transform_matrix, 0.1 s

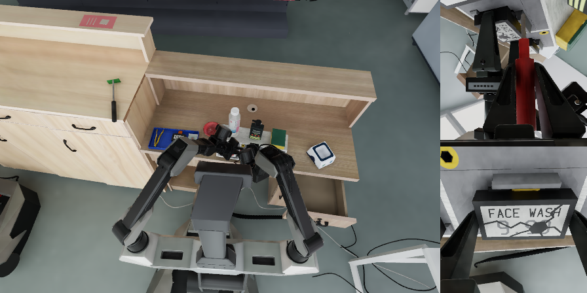R 428 -151 44, 76 -11 -64, -15 -99 0, 76. L 420 -89 119, 28 -71 -65, 54 -44 71, 15. Camera -152 -27 1104, 51 3 -86, 6 -100 -1
right matrix: 0.630 -0.150 0.761 0.428 -0.098 -0.989 -0.114 -0.151 0.770 -0.003 -0.638 0.044; gripper: 0.076
left matrix: 0.791 0.545 0.277 0.420 0.551 -0.439 -0.710 -0.089 -0.265 0.714 -0.647 0.119; gripper: 0.015

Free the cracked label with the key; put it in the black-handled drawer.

right matrix: 0.630 -0.151 0.762 0.428 -0.098 -0.989 -0.114 -0.151 0.770 -0.003 -0.638 0.044; gripper: 0.035
left matrix: 0.787 0.548 0.283 0.427 0.552 -0.422 -0.719 -0.091 -0.275 0.722 -0.635 0.120; gripper: 0.000
